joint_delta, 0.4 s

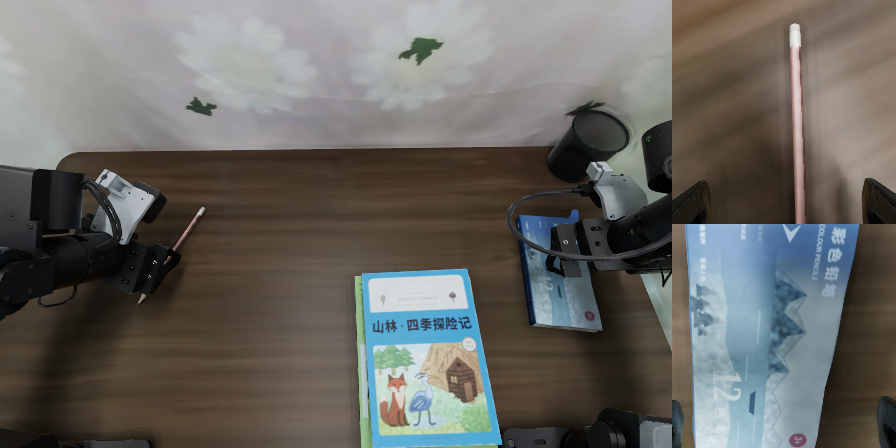R joints -10 81 50 -53 1 -12, 241 -369 73, 11 -4 -99, 1 -100 4, 98. L joints -8 75 31 -16 7 16, 283 259 47, 47 -19 -86, -43 -90 -3, 75. Camera 56 -3 565, 45 -2 -89, -2 -100 1

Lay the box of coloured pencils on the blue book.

R598522490508578686501 L500500500500500500501
